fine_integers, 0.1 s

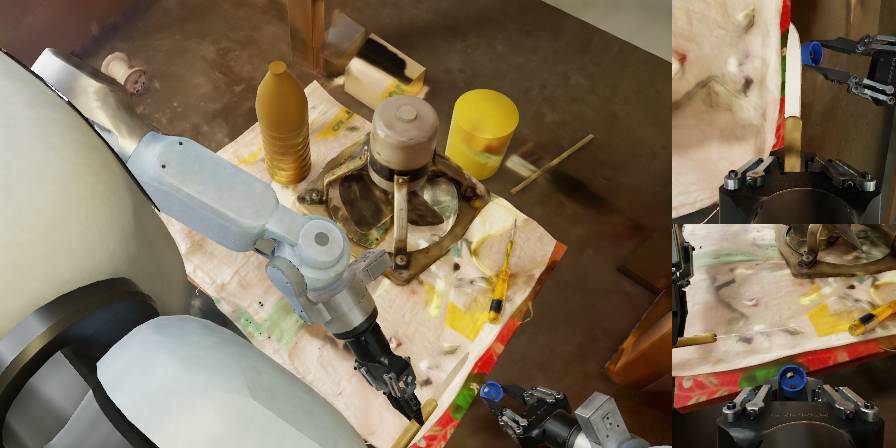R 366 -316 25, 17 68 -71, 97 -24 0, 30. L 254 -246 56, -11 -71 -69, 5 -70 71, 19. Camera 10 -300 959, 40 33 -86, 63 -77 0
36553,-31599,2464,-19996,-15643,-8161,2980,25354,-24614,5624,23421,8,-1464,1854

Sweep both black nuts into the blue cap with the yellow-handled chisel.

36710,-29466,3423,-19996,-15648,-8249,2271,26324,-20028,5878,25288,-2570,-1312,0
